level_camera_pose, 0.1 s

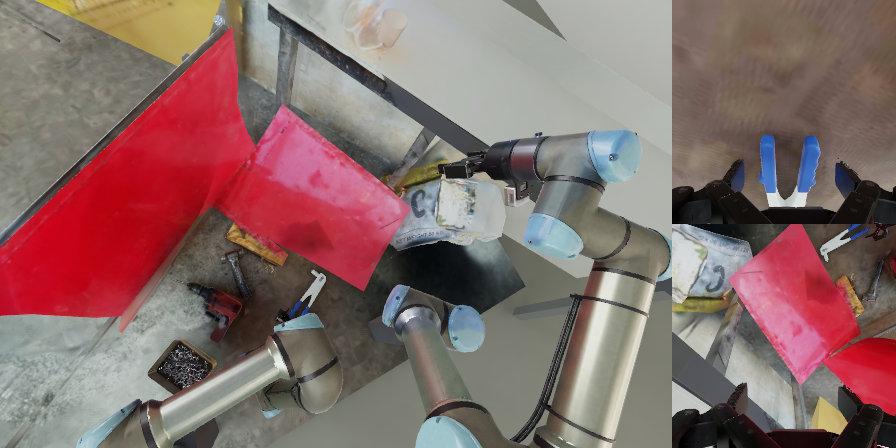R 403 560 362, -22 88 43, -90 -1 -44, 88. L 130 1389 44, 30 85 43, -83 0 56, 87. Camera 1422, 20 93 32, 98 -21 0
R601640340478588543410499456088 L532847261530585543417500556087

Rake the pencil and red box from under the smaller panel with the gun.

L533850261530585543417500556081
